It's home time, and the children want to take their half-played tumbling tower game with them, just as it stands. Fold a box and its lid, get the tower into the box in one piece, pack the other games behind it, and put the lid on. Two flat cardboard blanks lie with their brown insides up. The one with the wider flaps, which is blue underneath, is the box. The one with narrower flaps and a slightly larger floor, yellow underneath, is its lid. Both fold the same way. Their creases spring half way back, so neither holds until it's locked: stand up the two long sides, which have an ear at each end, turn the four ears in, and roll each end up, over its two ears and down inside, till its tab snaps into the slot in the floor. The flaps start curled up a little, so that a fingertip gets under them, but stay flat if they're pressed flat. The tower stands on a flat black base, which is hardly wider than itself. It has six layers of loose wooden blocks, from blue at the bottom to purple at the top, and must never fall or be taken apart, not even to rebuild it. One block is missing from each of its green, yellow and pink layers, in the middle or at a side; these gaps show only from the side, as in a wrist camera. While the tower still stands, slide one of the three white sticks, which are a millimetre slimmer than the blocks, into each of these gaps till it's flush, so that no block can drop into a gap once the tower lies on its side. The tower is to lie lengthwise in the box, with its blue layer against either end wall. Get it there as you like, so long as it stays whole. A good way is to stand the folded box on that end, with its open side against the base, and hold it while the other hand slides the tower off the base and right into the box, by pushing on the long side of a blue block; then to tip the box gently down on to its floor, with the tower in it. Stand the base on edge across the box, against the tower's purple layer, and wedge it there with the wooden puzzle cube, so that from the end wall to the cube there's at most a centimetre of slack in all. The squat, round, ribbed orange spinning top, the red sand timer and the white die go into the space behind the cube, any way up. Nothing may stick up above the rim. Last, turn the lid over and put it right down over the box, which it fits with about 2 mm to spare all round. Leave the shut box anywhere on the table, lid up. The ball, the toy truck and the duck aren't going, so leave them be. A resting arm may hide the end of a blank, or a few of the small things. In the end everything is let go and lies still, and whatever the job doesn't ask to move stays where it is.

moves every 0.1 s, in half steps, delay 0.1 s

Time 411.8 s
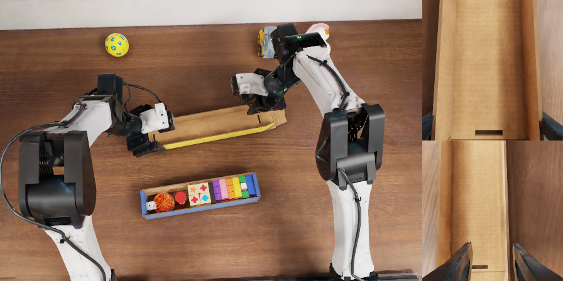C568 R524715356452587491483502599037 L467723339555583513519502402073

R539470491505496502500 L499504502
R529472489505496504500 L500504500
R526476490505496504500 L499504502
R524478491505498504500 L499504502
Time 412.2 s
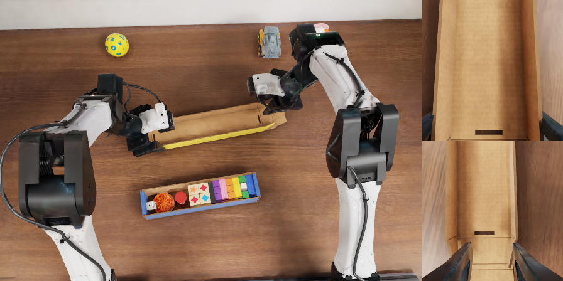C568 R534715356454588491483501598037 L467723339555583513519502402073

R517476490505498504500 L499504502
R509478491505498504500 L499504502
R504478491504500506500 L499504502
R502480490502500505500 L499504502
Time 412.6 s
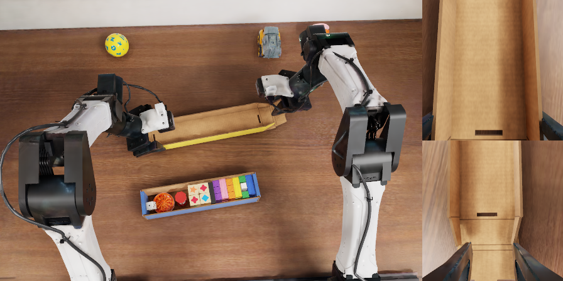C568 R538716356455589491482501598037 L467723339555583513519502402073

R501480492504500506500 L499504502
R501482494504500506500 L499504502
R497482492504500506500 L499504502
R492480494504500506500 L499504502
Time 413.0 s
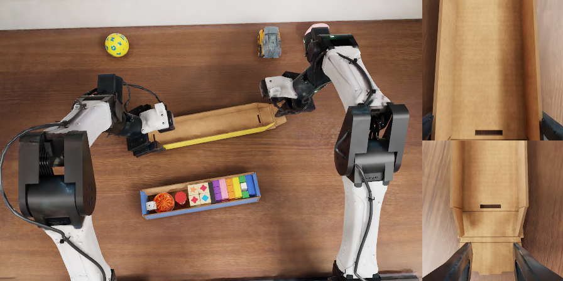C568 R541717356455589490482502598037 L467723339555583513519502402073

R489478495504500506500 L499504502
R486476496504500506500 L499504502
R486476496504502506500 L499504502
R486476496504502506500 L500504500
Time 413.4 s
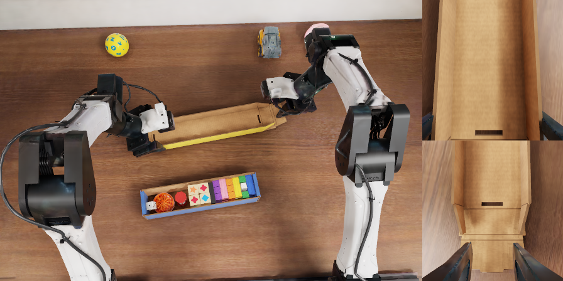C568 R541718355455589490482502598037 L467723339555583513519502402073

R487476499504502506500 L499504502
R487480501504502506500 L500504500
R487488499 L500504500
R490496498 L500504500
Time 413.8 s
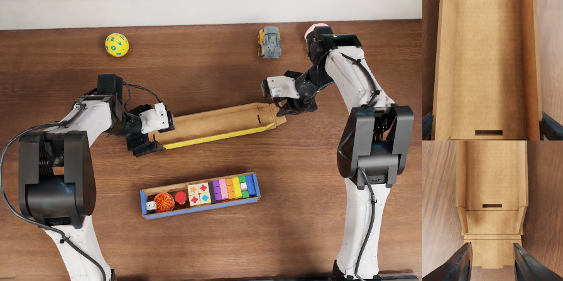C568 R541715355454589492482500598037 L467723339555583513519502402073

R494500499 L500504500
L500504500
L500504500
L500504500
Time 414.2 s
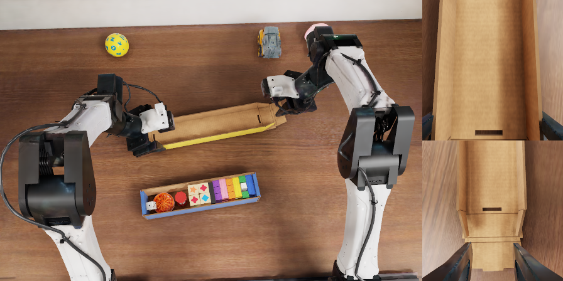C568 R540714355453588492483500599037 L467723339555583513519502402073

L500504500
R500502500500498500540 L500504500
R500502500500498500540 L500504500
R500502500500498500540 L499504502
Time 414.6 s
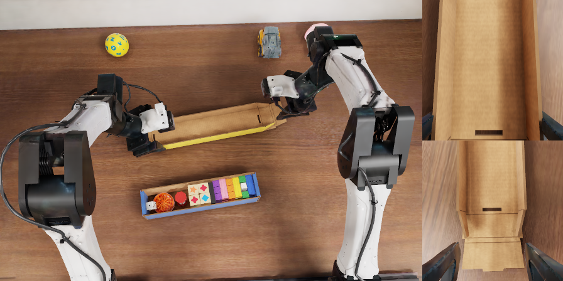C568 R540714355453588492483500599067 L467723339555583513519502402073

R499502502500498500522 L499504502
R501502503501498498510 L500504500
L500504500
R487510499 L500504500
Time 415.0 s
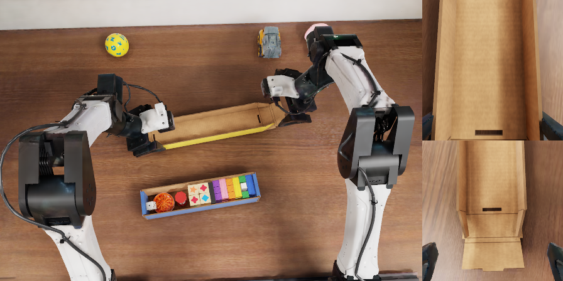C568 R540714355453588492483500599098 L467723339555583513519502402073

R477516497 L500504500
R476518494 L500504500
R477524483494498499500 L500504500
R481526485494500499500 L499504502
R485528485494500499500 L500504500
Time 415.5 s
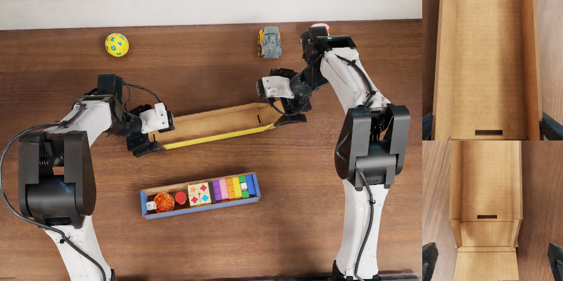C568 R537716356453588494481497598098 L467723339555583513519502402073

R485528485492500499500 L500504500
R488528484492500499500 L500504500
R489534484492502499500 L500504500
R490538483492502499500 L500504500
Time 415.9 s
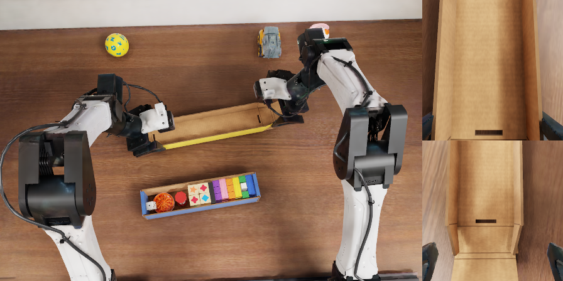C568 R536717356453588494481496598098 L467723339555583513519502402073

R492534483492502499500 L499504502
R492526483492500499500 L500504500
R492522483492500499500 L500504500
R494522484492500499500 L500504500
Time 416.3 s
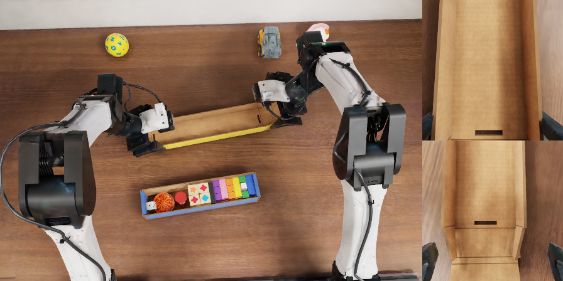C568 R536719356453588494481496598098 L467723339555583513519502402073

R494522484492500499500 L500504500
R494522484492500499500 L500504500
R495518487492500499500 L500504500
R497516492494500499500 L500504500
R500514496 L500504500
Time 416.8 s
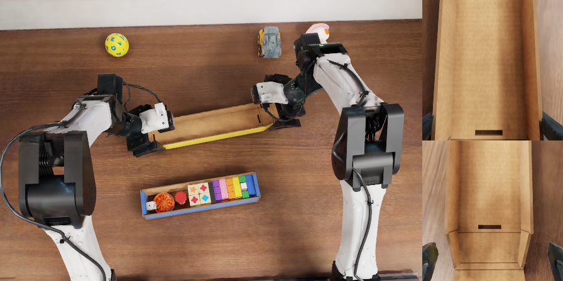C568 R535720354453588493481498598098 L467723339555583513519502402073

R501510498 L500504500
R501504498 L500504500
L500504500
R500498500500500500460 L500504500
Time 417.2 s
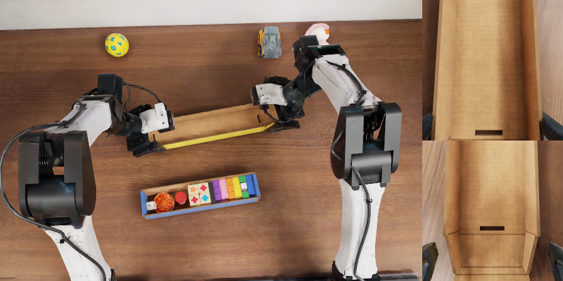C568 R535722354453588491481500598098 L467723339555583513519502402073

R500498500500500500460 L500504500
R500498500500500500460 L500504500
R497498501500500500465 L502504501
R494498499500500500477 L502504501
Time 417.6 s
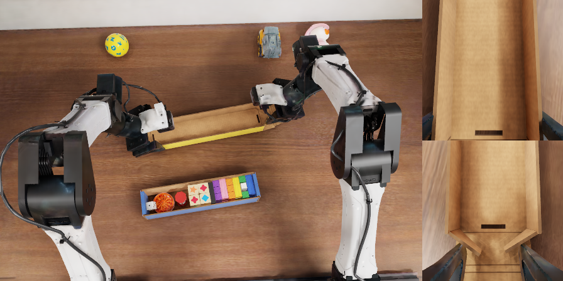C568 R535722354453588491481500598039 L467723339554583513519502402073

R489498500500500500494 L504504500
R487498499 L504504500
R484498497 L504504500
R487498499 L504504500
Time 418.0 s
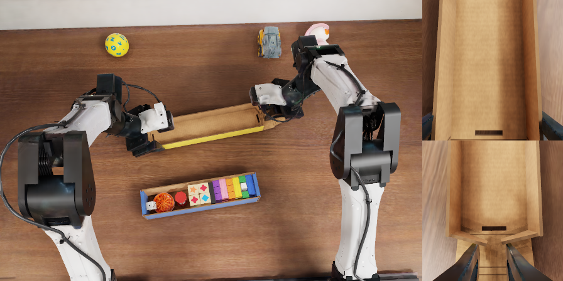C568 R534722354453588491481500598025 L467723339554583513519502402073

R492498499 L504504500
R494498499 L504504500
R496498500 L504504500
R496498500 L504504500
R496498500 L504504500
R496498500 L504504500
R496498498 L504504500
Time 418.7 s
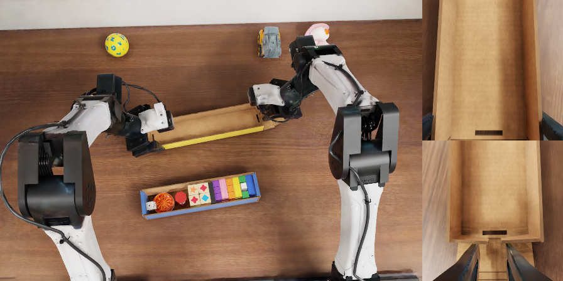C568 R533722353453588491481501598025 L467723339554583513519502402073

L504504500
L504504500
L504504500
R500496500 L504504500
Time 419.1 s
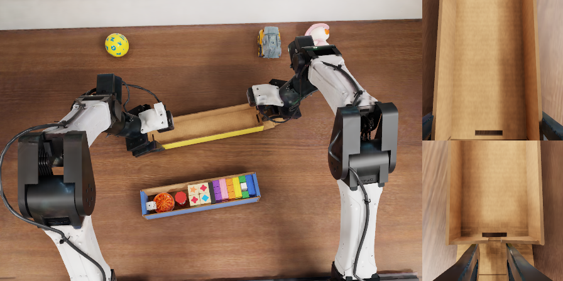C568 R533722353453588490481501598025 L467723339554583513519502402073

R500496500 L504504500
R500496500 L504504500
R500496500 L504504500
R500496500 L504504500
R500496500 L504504500
R499496502 L504504500
R499496502 L504504500
R499494502 L504504500
R499494502 L504504500
R501494503 L504504500
R501496503 L504504500
R501496503 L504504500
R499496502 L504504500
R522482505502502501506 L504504500
R543468511502502501506 L504504500
R563450517495520498500 L504504500
R574434531490538493500 L504504500
R570444533483558490500 L504504500
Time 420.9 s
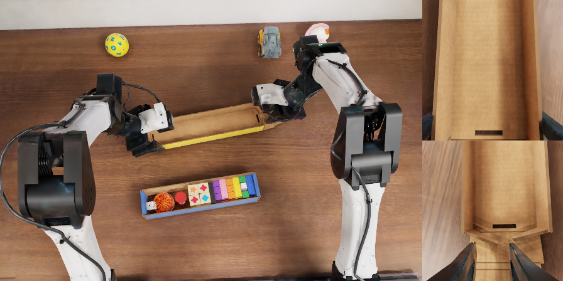C568 R536719352453587487485507599030 L467723339554583513519502402073

R562460532475572487500 L504504500
R553478524467580485500 L504504500
R552484521463586484500 L504504500
R550488520462588483500 L504504500
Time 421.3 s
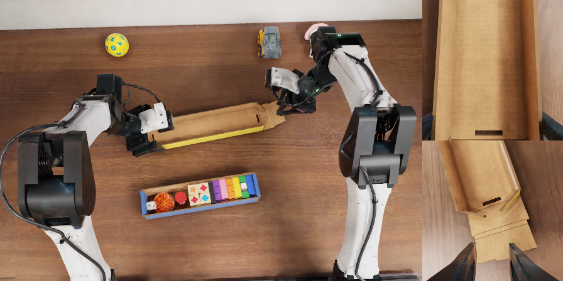C568 R543714355453588490517520596030 L467723339554583513519502402073

R549490517460588482500 L504504500
R547492518460590482500 L504504500
R547498518460590482500 L504504500
R545508516458590481500 L504504500
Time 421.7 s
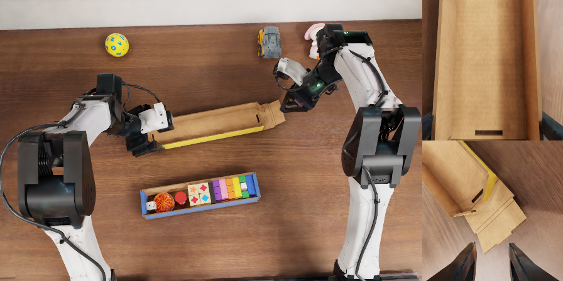C568 R547713356455589490559538571030 L467723339554583513519502402073

R545514516458588481500 L504504500
R544532513462582483500 L504504500
R543550512463574484500 L504504500
R540566509471556487500 L504504500
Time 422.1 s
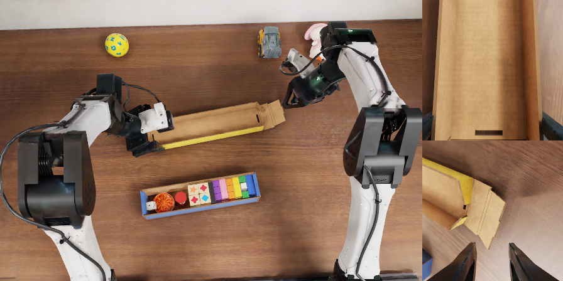C568 R549713357457590491581543541030 L467723339554583513519502402073

R537580501474540489500 L504504500
R533574495480524491500 L504504500
R531560490484514493500 L504504500
R529544493488510492500 L504504500
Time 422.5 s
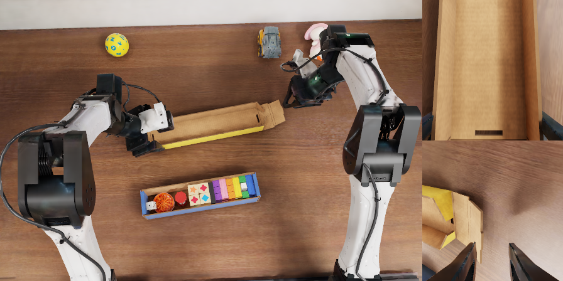C568 R550718358457590492587543522030 L467723339554583513519502402073

R530540496490506493500 L504504500
R530538496492506494500 L504504500
R530538496492504494500 L504504500
R526532496494504495500 L504504500
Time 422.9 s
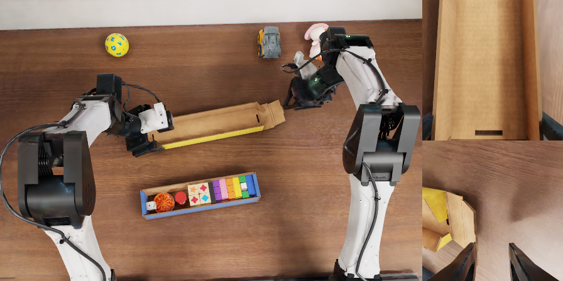C568 R551720358458590491588543519030 L467723339554583513519502402073

R514520498495502496500 L504504500
R504508500 L504504500
L504504500
L504504500
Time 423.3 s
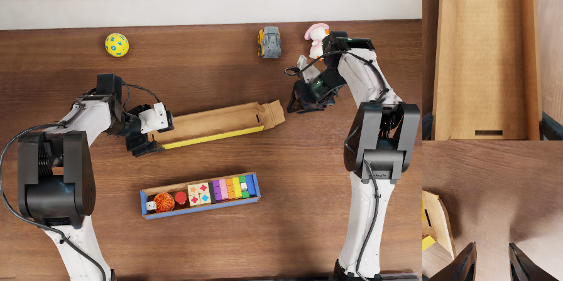C568 R554723357460591489589541517030 L467723339554583513519502402073

L504504500
L504504500
L504504500
R499496502 L504504500
R499496502 L504504500
R498496504 L504504500
R498496504 L504504500
R498496504 L504504500
R498496504 L504504500
L504504500
L504504500
L504504500
R477498497500500504500 L504504500
R453498492500498509500 L504504500
R456494487496500520500 L504504500
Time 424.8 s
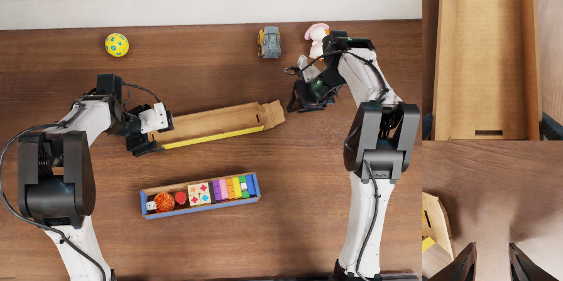C568 R554723358460591490590541517030 L467723339554583513520502402073

R459490480491498531500 L504504500
R467486481489498539500 L504504500
R469486486489498543500 L504504500
R474484495493498545500 L504504500
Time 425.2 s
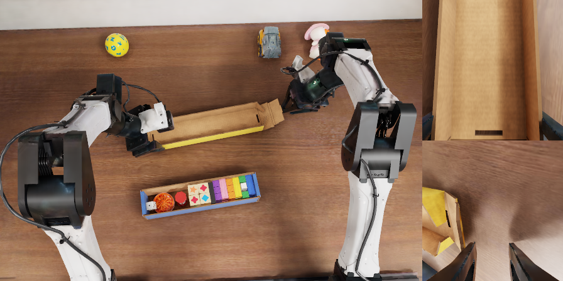C568 R548722356450585486584552515030 L467723339554583513520502402073

R477478498497500547500 L504504500
R470476500498498549500 L504504500
R464474497497498551500 L504504500
R459476499499498552500 L504504500
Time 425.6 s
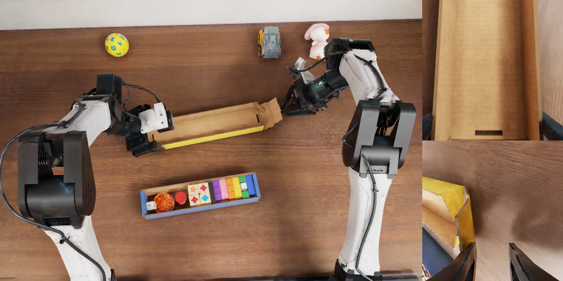C568 R545721354434573482572568511030 L467723339554583513520502402073

R459476499499500552500 L504504500
R456476500504500541500 L504504500
R456478500506500531500 L504504500
R457478498505502522500 L504504500
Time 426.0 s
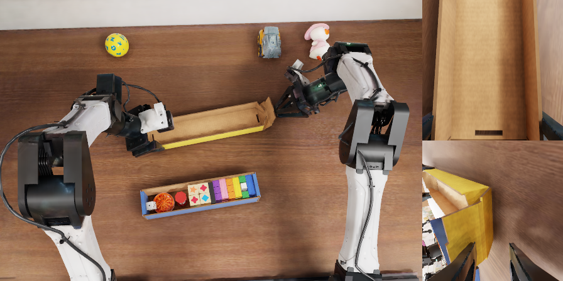C568 R540719354421558480558581508030 L467723339554583513520502402073

R455482493502500521500 L504504500
R453482488508500517500 L504504500
R449478491518498514500 L504504500
R452472490522498510500 L504504500
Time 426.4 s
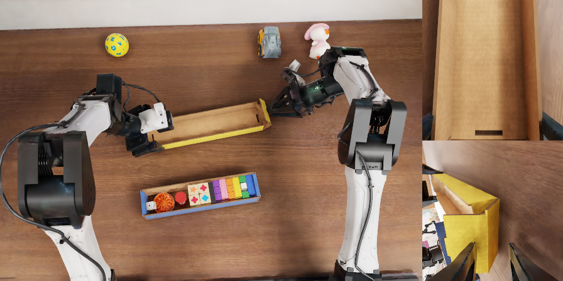C568 R536720355417553483552584512030 L466723339554583513520502402073

R454468490525498507500 L506504501
R459470488524500495500 L507504499
R467474485522504486500 L509504500
R479476484518506475500 L509504500
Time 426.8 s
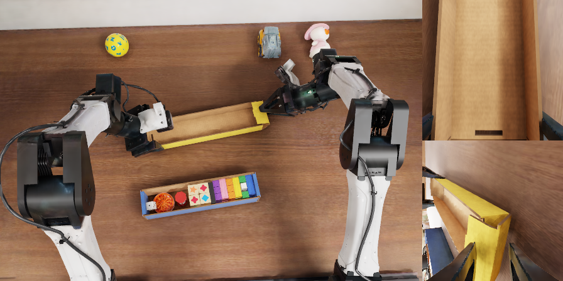C568 R531720357417555493552581527030 L466723339554583513520502402073

R485480485516510468500 L509504500
R489484486518512464500 L507504499
R489484486520512465500 L509504500
R489486486520514465500 L509504500
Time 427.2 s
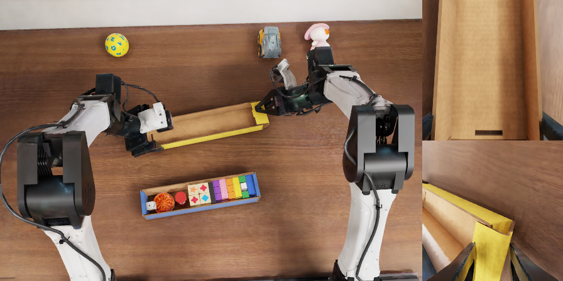C568 R530720357427568506565568534031 L466723339554583513520502402073

R490488487521514468500 L509504500
R491490485521516468500 L509504500
R493492486521516468500 L510504498
R495494487524518467500 L509504500
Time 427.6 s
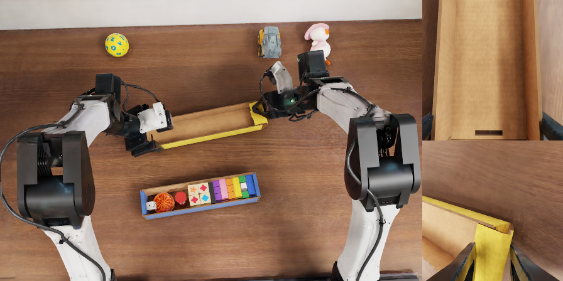C568 R529720358440577520578551537031 L466723339553583513520502402073

R497494488524518467500 L510504498
R499496487523520469500 L512504499
R501498487523522469500 L512504499
R502500486522524470500 L512504499
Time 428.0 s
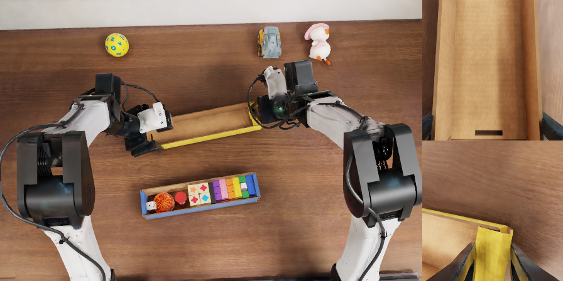C568 R528721359455581536587533536031 L466723339553583513521502402073

R505500485522524470500 L512504499
R505500483524524471500 L512504499
R507502484524524471500 L512504499
R508498482516518479500 L512504499
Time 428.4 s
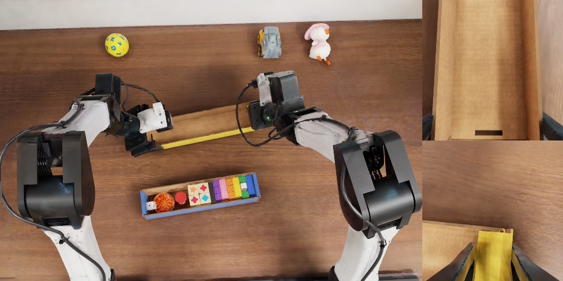C568 R528722359471580552594516529031 L466723339553584513521502402073

R510496483506512485500 L510504498
R510492483503508493500 L512504499
R508490486502506495500 L512504499
R507490484 L512504499
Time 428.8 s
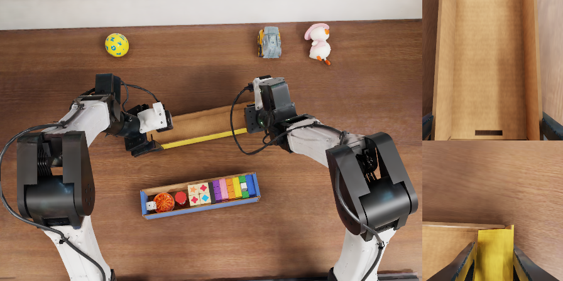C568 R528723359478580556596509525031 L466723339553584513521502402073

R506488485 L512504499
R505488489 L510504498
R502492495 L512504499
R502496496 L512504499
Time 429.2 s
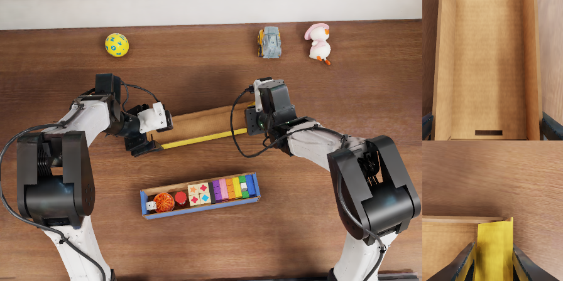C568 R528722357480580557597507524031 L466723339553583513520503402073

L510504498
L510504498
R503502499502502496492 L512504499
R506506501501506492492 L512504499
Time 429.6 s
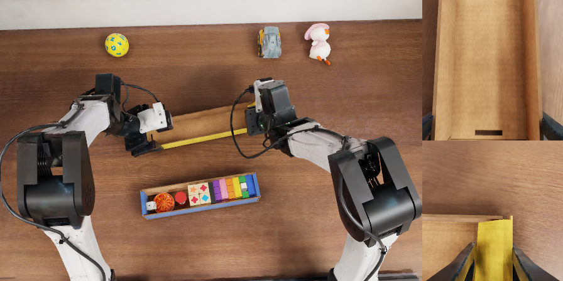C568 R529721357481580557597507523029 L466723339553583513520503402073

R508506501502508490484 L512504499
R510508502500510489485 L510504498
R508508501500508491488 L510504498
R504508500499504493492 L512504499
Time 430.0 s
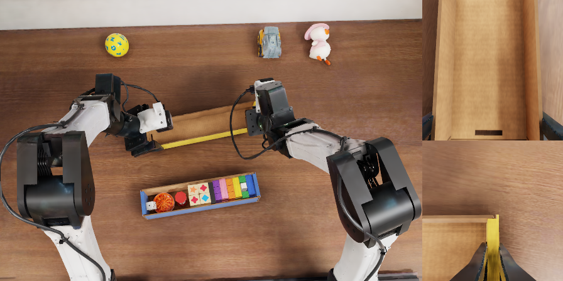C568 R531721357488580559598501519009 L466723339553583513520503402073

R502508501500504496493 L512504499
R502508501499502497495 L510504498
R502508501498502499495 L510504498
R502508501 L512504499
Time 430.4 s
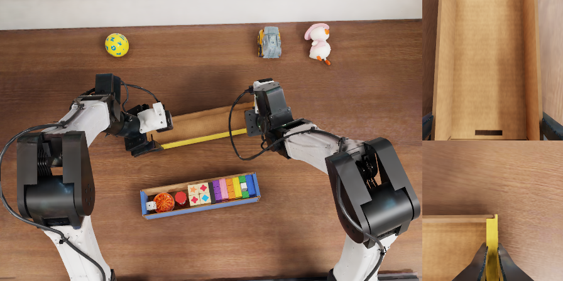C568 R531721357489579560598499519009 L466723339553583513520503402073

R502508501 L512504499
R502508501 L510504498
R502508501 L510504498
R502508501 L512504499
R502508501 L510504498
R502506501 L510504498
R502506501 L512506499
R502506501 L512504499
R502506501 L510504498
R501504503 L510504498
L510504498
L512504499
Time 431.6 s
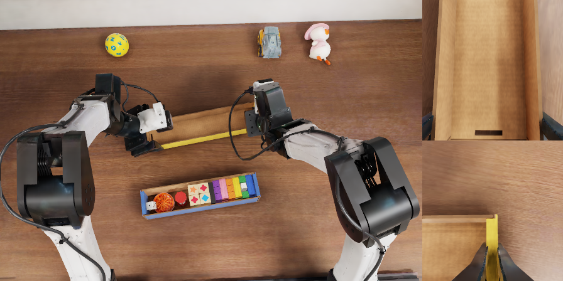C568 R531722357489580559598499518009 L466723339553583513520503402073

L512504499
L505496498
L501486498500500500500
L502486501
L502486501
L504486502
L504486500
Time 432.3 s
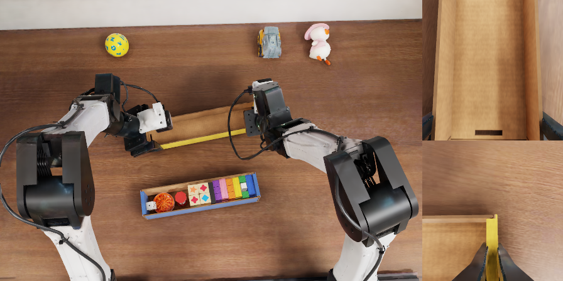C568 R530722357489580559598499519009 L465723339553584513520503402073

L506486501
L506486501
L505486502
L505488502
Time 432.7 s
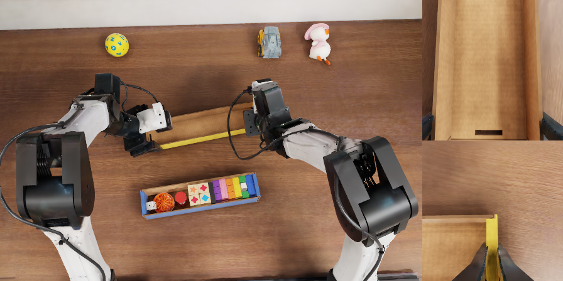C568 R530722357489580559598500519009 L465722339552584513521503402073

R504502500 L507488503
R504502500 L507490503
R504502500 L507490503502502496526
R504502500 L507488503502502496526
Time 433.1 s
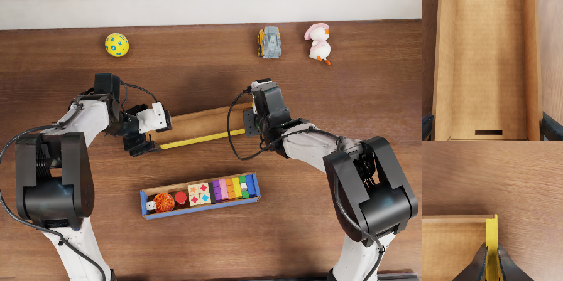C568 R530722357489580559598500518009 L464722338551585512521501402085

R504502500 L495478506503502497513
L484468506504504500500
L473454506506504501500
L468446508510506502500
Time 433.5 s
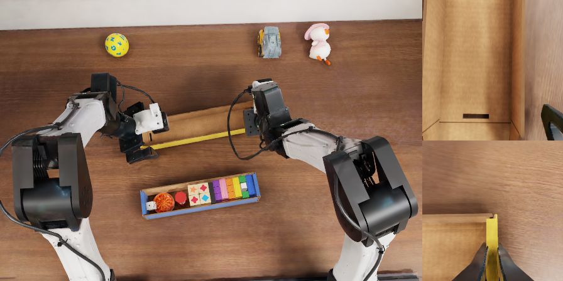C568 R530722357490580559598500517009 L462721336549587509521498402098

L475446511512506499500
L483452514512506497500
L495466515511506496500
L506478516511506494500
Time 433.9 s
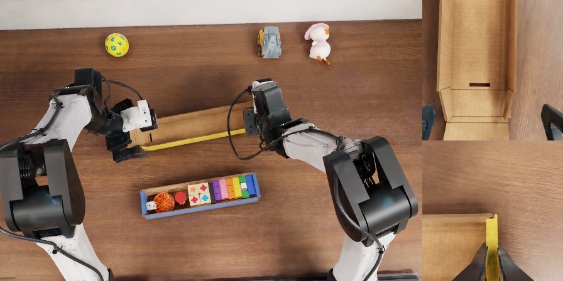C568 R530722357490580559598500518009 L456714335547588509521498402098

L512484516511506494500
L512486516510506493500
L512486516510504493500
R499502497 L512486516510504493500
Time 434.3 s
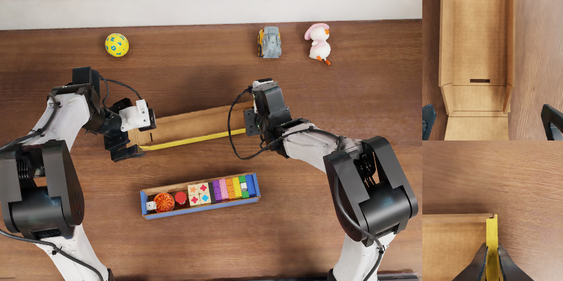C568 R530722358490580560598500517009 L455714335547588509520499402098

R499502497 L512488512507504494500
R497502497 L513488510505502494500
R497502497 L509490509504502495500
R497502497 L509494504
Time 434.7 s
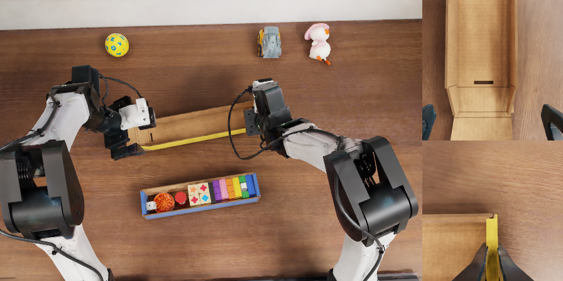C568 R530722358490580560598499518009 L456713336548587510519501402098

R497502497 L505498502
R497502497
R499502497
R499502497
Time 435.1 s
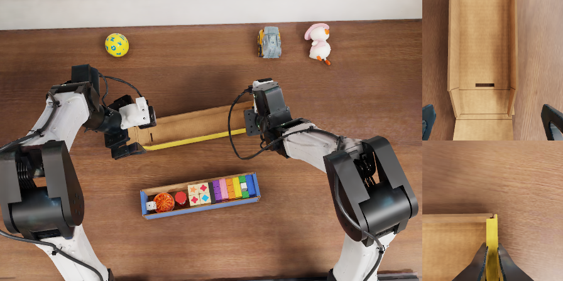C568 R530722358490580560598499518009 L456712336549586511519501402098

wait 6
L497512503
L493522506
L493530506
L493532501496498500500
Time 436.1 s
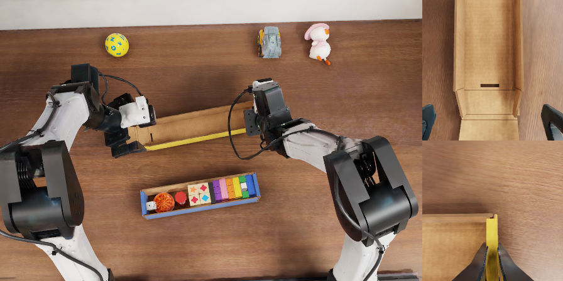C568 R530722358490580560598499518009 L456712338549586513519504402098

L498538495494498499500
L501544492492500499500
L505550485487500499500
L507556479486500498500
